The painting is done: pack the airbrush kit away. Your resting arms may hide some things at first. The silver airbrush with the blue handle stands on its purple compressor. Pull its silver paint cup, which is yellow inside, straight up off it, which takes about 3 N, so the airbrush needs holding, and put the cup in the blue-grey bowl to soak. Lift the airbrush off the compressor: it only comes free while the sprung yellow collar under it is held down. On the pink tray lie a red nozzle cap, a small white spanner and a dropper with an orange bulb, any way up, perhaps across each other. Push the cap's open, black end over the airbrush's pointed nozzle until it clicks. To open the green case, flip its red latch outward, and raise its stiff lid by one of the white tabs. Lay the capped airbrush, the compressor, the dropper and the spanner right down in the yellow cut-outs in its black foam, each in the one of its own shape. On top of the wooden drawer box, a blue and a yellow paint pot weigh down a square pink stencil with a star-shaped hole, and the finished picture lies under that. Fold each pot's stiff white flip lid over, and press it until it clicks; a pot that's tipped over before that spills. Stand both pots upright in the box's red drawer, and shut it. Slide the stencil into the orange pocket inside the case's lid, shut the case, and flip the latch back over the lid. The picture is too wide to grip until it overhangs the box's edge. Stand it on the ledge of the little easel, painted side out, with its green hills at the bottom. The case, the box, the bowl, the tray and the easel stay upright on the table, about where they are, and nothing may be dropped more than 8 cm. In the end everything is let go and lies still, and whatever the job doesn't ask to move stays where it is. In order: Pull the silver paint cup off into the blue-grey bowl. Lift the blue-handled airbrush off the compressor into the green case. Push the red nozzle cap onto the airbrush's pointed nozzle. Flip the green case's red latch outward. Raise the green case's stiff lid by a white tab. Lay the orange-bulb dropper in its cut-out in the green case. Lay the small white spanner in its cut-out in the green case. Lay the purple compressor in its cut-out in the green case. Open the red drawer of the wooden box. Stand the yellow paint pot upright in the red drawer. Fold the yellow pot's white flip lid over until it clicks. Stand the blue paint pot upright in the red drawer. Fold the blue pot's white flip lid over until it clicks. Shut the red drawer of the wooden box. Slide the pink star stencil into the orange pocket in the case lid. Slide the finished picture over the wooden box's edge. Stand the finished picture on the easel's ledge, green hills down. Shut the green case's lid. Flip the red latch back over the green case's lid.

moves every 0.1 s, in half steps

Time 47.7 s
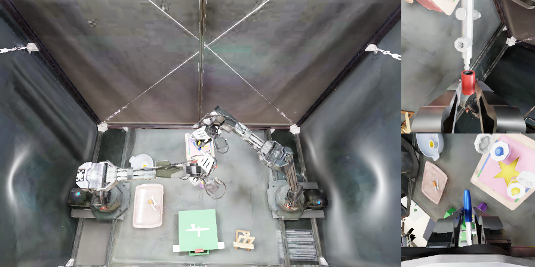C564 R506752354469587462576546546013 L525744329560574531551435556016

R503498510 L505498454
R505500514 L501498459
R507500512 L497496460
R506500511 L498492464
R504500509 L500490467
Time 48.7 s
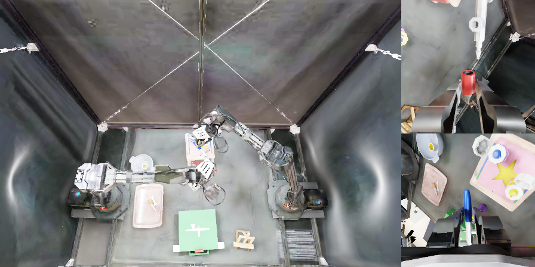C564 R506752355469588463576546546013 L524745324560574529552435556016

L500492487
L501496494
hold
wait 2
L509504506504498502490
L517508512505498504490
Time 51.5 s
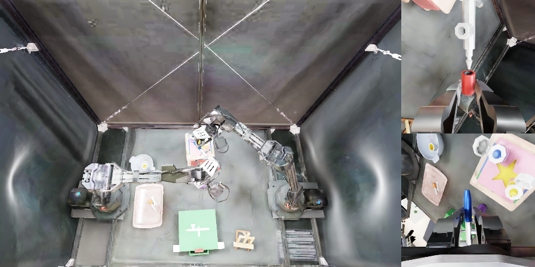C564 R506752355469588463576546546013 L528747329558574535553434553016

L477500525
L476500521
L474502525
L475502527
L477504523
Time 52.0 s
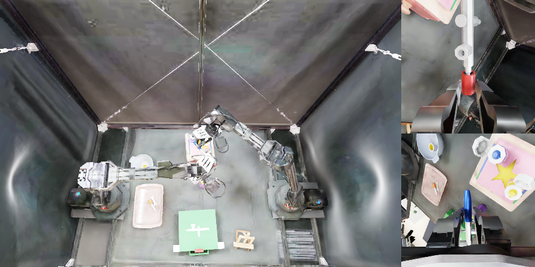C564 R506752356469588464576546546013 L524747333558573535553433552016

L479504521
L479506519
L479506521
L481504517
L480506520
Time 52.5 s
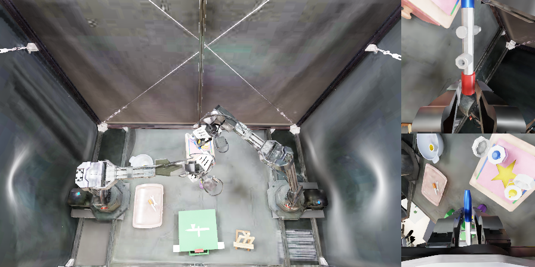C564 R506752356469588464576546546013 L523747335559573533553433552016

L482504519
L483504521
L483504521
L483506521
L483506521
L484504522
L487504522
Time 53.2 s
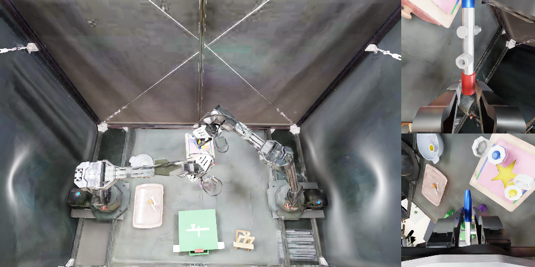C564 R506752356468588464576546546013 L522747335560573533553433552016

L487504520
L489504521
L487504520
L487506520
L489504518
L489506521
L489506521
L489506521500496503529
L489506521500496503529
L491504517498496501523
L503498488499502498505
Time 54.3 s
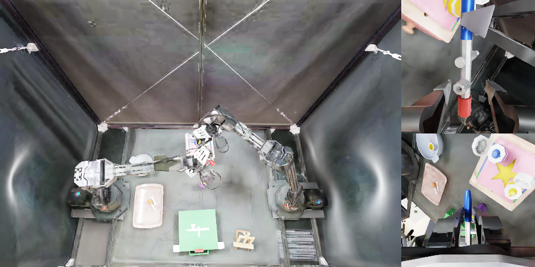C564 R507752356469588463576546546013 L519749341557574536552434554043

L508496474
L509498476
L507496482
L502496493
hold
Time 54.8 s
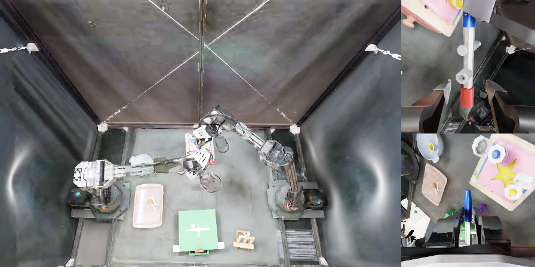C564 R507752356469588463576546546013 L520748338558574534553434553043

L505500494
L510498487
L508490481
L507482477
L494474459497496500500
L484470442492494499500
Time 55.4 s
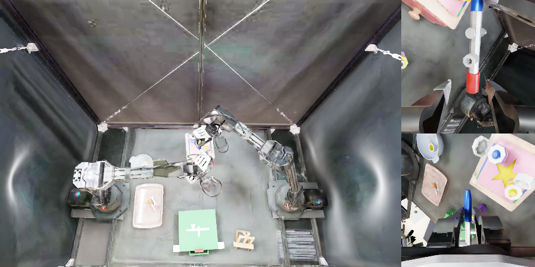C564 R506752356469588463576546546013 L520747332557575533553435555043

L485466451493496498500
L488492448488494497500
L490516444480488497500
L488534438477486500500
L488546431475488504500
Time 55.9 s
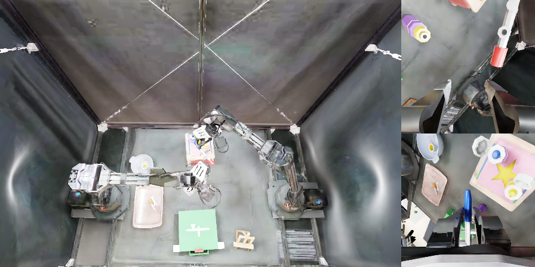C564 R506752356469588463576546546013 L517747320557577528547441565043

L487548430475486504500
L488550431476486505500
L488552431478486507500
L488556431478484507500
L488562428477484510500
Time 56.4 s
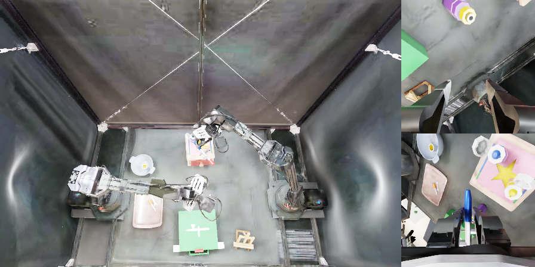C564 R506752356469588463576546546013 L515755303553583518538457582043

L492546453486490508500
L492546453488490507500
L491552449484486509500
L489560436483484511500
L491546452489490508500
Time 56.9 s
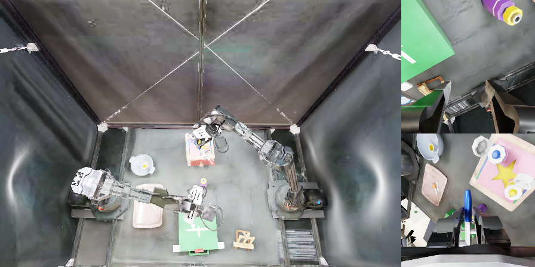C564 R506752356469588463576546546013 L513763290549586512531470590043

L492544453489490508500
L491552449487486510500
L488558438484482512500
L491544452489490508500
L492542453490488507500
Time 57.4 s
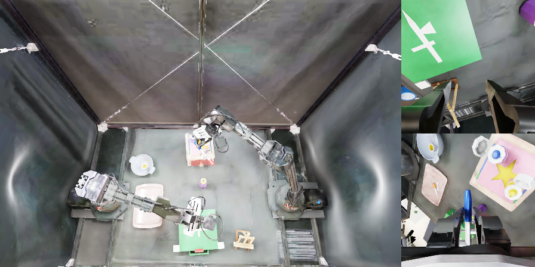C564 R506752356469588463576546546013 L511771278545589507522482596043

L492546446489484508500
L492554436486482511500
L494538452490490507500
L497534452492488506500
L498534451490484507500
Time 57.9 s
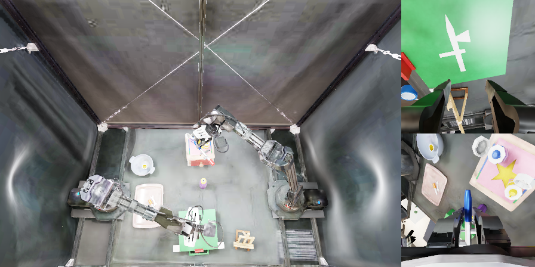C564 R506752356469588463576546546013 L508779267539592503511492599043

L498536448490486507500
L498532451492490506500
L501522469495492504500
L506516478497492502500
L504514479497494502500
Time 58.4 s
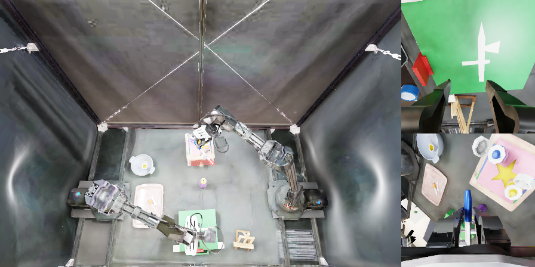C564 R506752356469588463576546546013 L507784259535593501502498600043

L504516479498494501500
L503514480498496501500
L504512482498496501500
L506510485
L506510485498496501500
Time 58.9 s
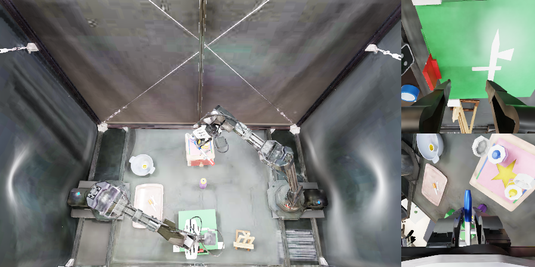C564 R506752356469588463576546546013 L506787255534594500498500600043

L504510485
L503510490
L505506494
L507504500
L507502500
L506502501
L506502501
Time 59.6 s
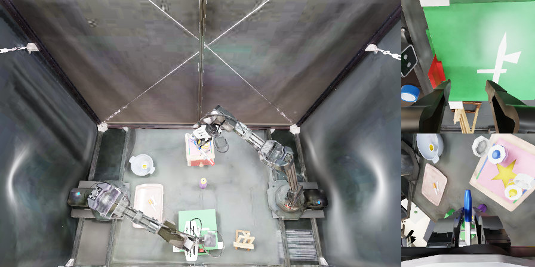C564 R506752356469588463576546546013 L506788254534594500497501600043

L504502499
hold
hold
hold
hold
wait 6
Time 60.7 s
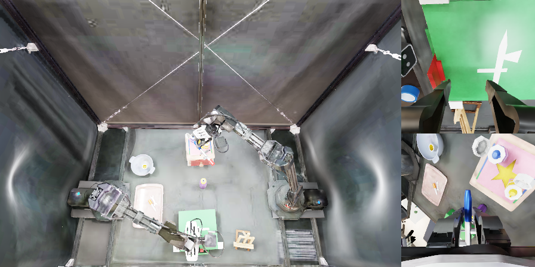C564 R506752356469588463576546546013 L507788254534594500498501600043

L502512486498498501486
L503522475497498500486
L505520456497500500492
L504510446
L505504441
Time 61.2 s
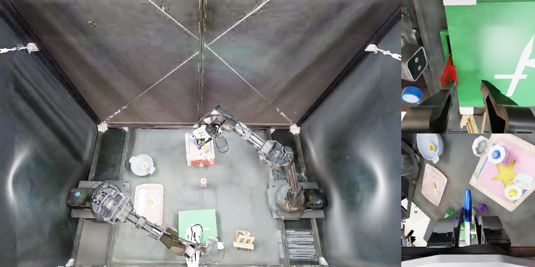C564 R506752356469588463576546546013 L508791246534594499497502600031

L502502440
L504500442
L501500442
L498470471500504500500
L493442500499510498500
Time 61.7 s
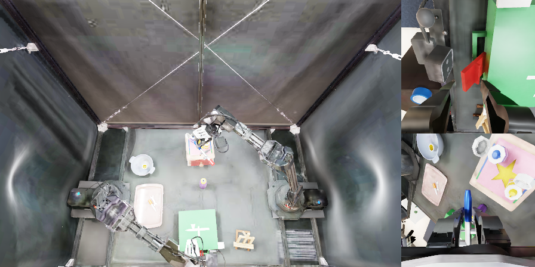C564 R506752356469588463576546546013 L507791236533594499499501600031

L488442517494522495500
L483446521488532491500
L478466524488536487500
L474478522488536484500
L473480521488536481500
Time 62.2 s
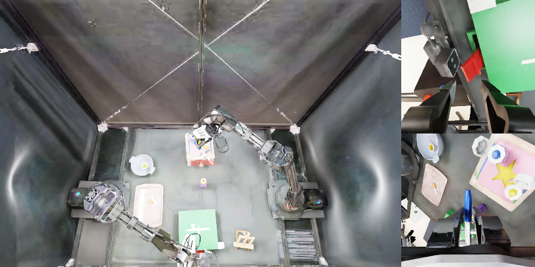C564 R506752356469588463576546546013 L502783237538591484527506596031

L472482519490534480500
L472484519490532477500
L470488520492532473500
L469490521495530471500
L470490520497528470500
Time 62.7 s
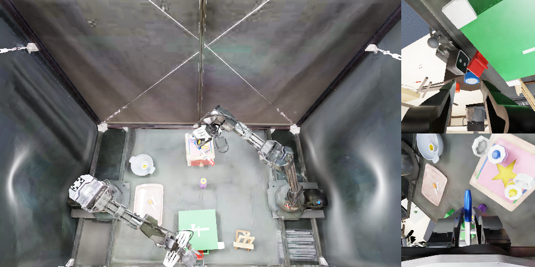C564 R506752356469588463576546546013 L496781239547582467555502584031

L470494520500526470500
L471498522501524469500
L470502523506522468500
L470506523510520467500
L467510520513520468500
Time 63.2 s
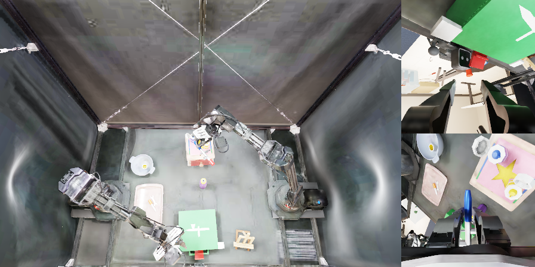C564 R506752356469588463576546546013 L490780242559570460569482570031

L465512514516520468500
L465516514519520468500
L468520514523518467500
L469522516527518469500
L468524517527512472500
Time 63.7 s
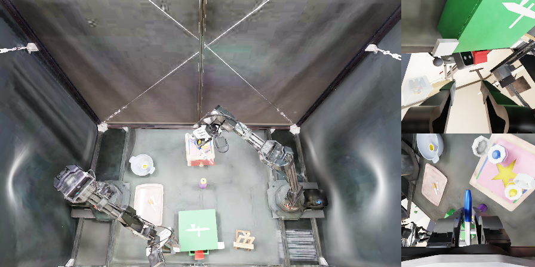C564 R506752356469588463576546546013 L484782243569560460572452551031

L472524519526510475500
L472528519530510477500
L472528519533510477500
L472530519534510479500
L470532520535510481500
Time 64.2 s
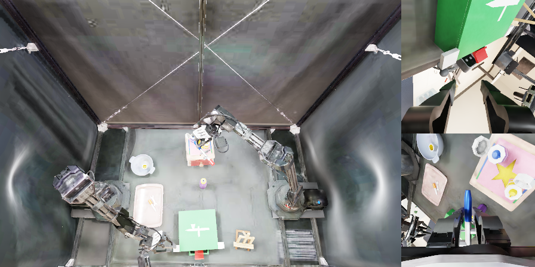C564 R506752356469588463576546546013 L479784244577553465563428529031

L471532522535510481500
L471534522538510481500
L474534522539510483500
L477534523541508484500
L481534522541508484500
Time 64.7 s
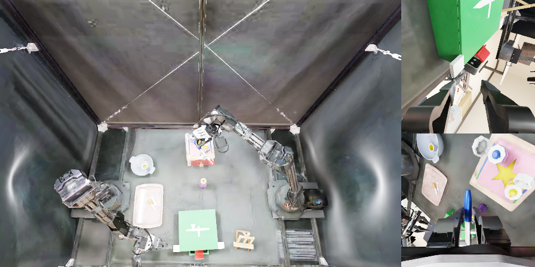C564 R506752356469588463576546546013 L475787246582548471551414501031

L493532518530504490500
L501532514518500497500
L505530514512498499500
L508524511509500498500
L512522509509500498500
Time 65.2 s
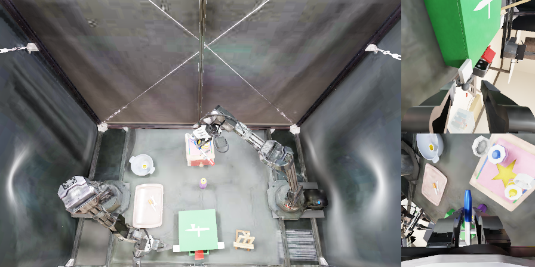C564 R506752356469588463576546546013 L475791246584548473547412489031

L513518508509498498500
L511512512504496499500
L507510512
L504510515
L505510516
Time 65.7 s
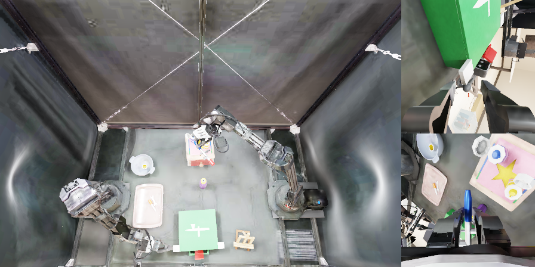C564 R506752356469588463576546546013 L476792245584547473545412487031

L505508516
L504510515
L503506510
L500506510
L500502507
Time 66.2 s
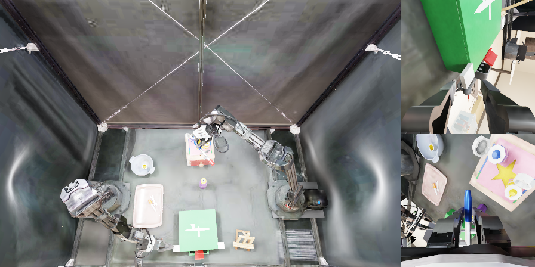C564 R506752356469588463576546546013 L477793246584547475546412488031

L498504504
L498504504
L497504502
hold
L497502502
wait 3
L516510498
L533520497503500500500
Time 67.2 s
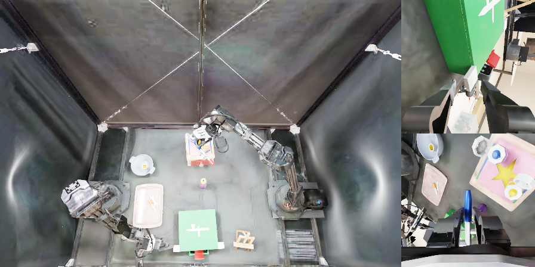C564 R506752356469588463576546546013 L477795247584549476547413487031

L541512494498496497500
L540498490491496492500
L526474491478494484500
L516456495469490479500
L510448500465488477500
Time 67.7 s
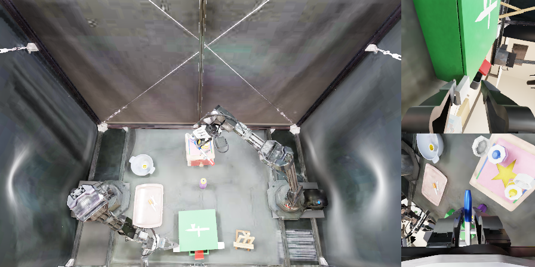C564 R506752356469588463576546546013 L483793247589539475540409502031

L502448503465490477500
L503444508463490475500
L503442510463488475500
L502444513465486474500
L501446514463486475500
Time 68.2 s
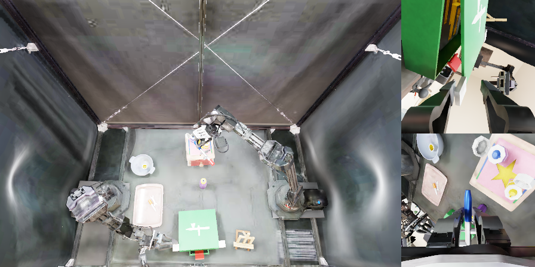C564 R506752356469588463576546546013 L483783249596517476524408531031

L502444519462484476500
L500446523463484481500
L499446528462482486500
L499446531461480492500
L498444537459480496500
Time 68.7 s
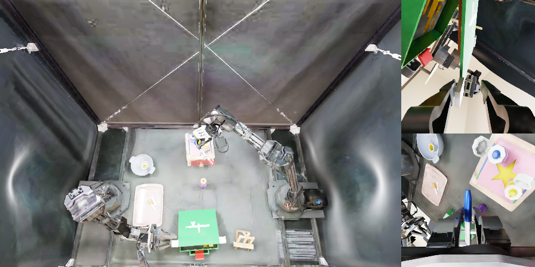C564 R506752356469588463576546546013 L483773254599503486510419558031

L499446541459478499500
L498450544457480500500
L498454544457480500500
L496456548459480499500
L497460550458482497500
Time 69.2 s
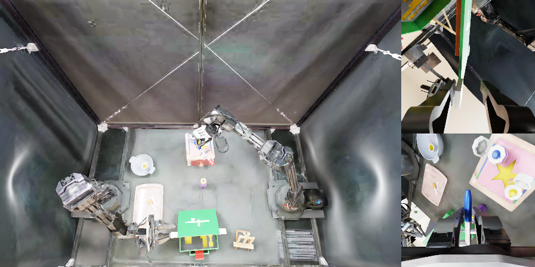C564 R506752356469588463576546546013 L482765264600502501500442581031

L498462554455486497500
L498466557456490495500
L499468561456494495500
L497472562456496495500
L498478564459498496500
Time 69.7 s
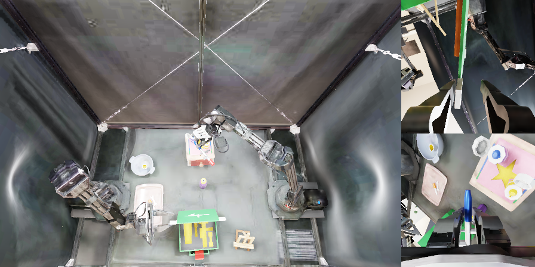C564 R506752356469588463576546546013 L481759276600502506495474596031

L497480562459500496500
L498486564461500495500
L499490561462500493500
L500494543478498497500
L499496536480498497500
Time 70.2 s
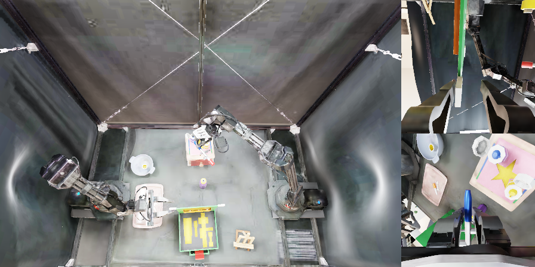C564 R506752356469588463576546546013 L480757287600500506494504600031

L500500530480500497500
L500502533483500498500
L500504530487500500500
L502500519494500499500
L502502516496498501500
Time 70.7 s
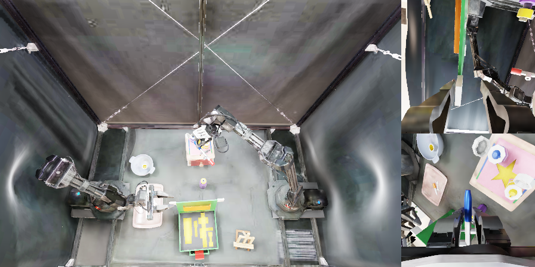C564 R506752356469588463576546546013 L480757293600500505495517598031

L501502514494498499500
L500502520492498499500
L501502522492498499500
L501504522493498500500
L502502513
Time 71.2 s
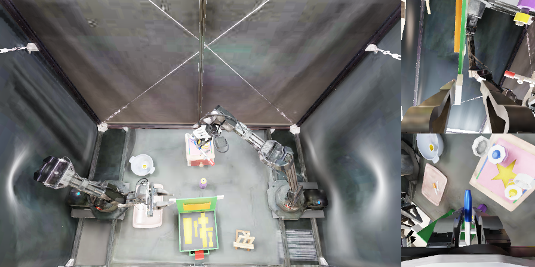C564 R506752356469588463576546546013 L479757296600500506494525597031

L502502509
L502500506
L502500506
L504502505
L502502503
L504502505
L502500503
hold
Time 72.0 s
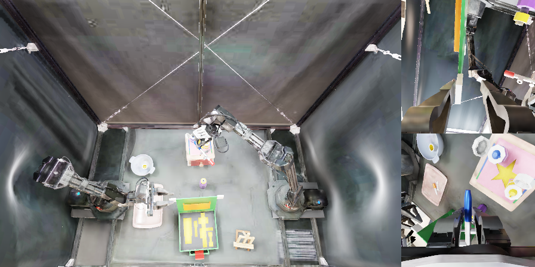C564 R506752356469588463576546546013 L479757296600500506495525597031

L502500503
hold
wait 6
R503496470499500496490 L482500493506502501500
R508490441500500493490 L465502487511504502500
R507490440500500493490 L465504484510504503500
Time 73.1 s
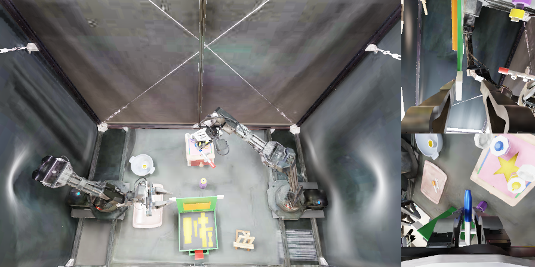C564 R507751351471588463577545546013 L477757297600500507493520598031

R506490432501498494490 L458508484502506503500
R511492432500500493490 L449508483500508503500
R512492423501500492490 L442510484498508504500
R507494440500498493490 L459510483497508502500
R507496440501498494490 L469514483495512506500
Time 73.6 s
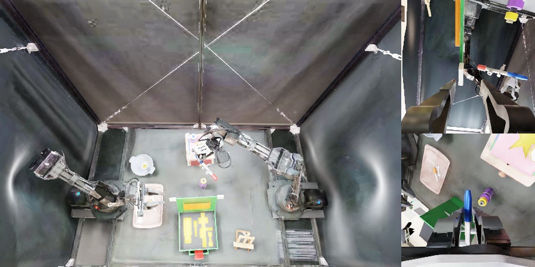C564 R509748336475590463577541548013 L469757296600501506494522597031

R512496436501498494490 L475518487493516510500
R512494423501498494490 L475520487490518513500
R507498440 L482518489493514510500
R507498440502498496490 L482518489496512511500
R508498434504496495490 L479518486495514514500
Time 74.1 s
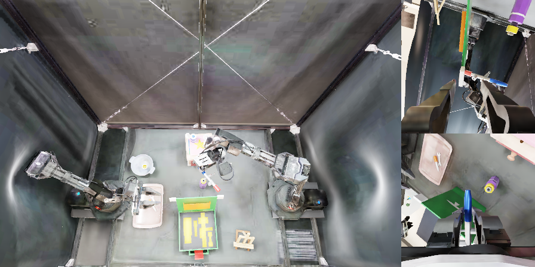C564 R511745323477591464577539550013 L465759295600509499499528596031

R511496422504496495490 L478520487494514515500
R506500438 L484516489496512511500
R506502442 L484516489500510513500
R509504436504502495490 L482518489501510514500
R508504421504500495490 L479516486501512517500
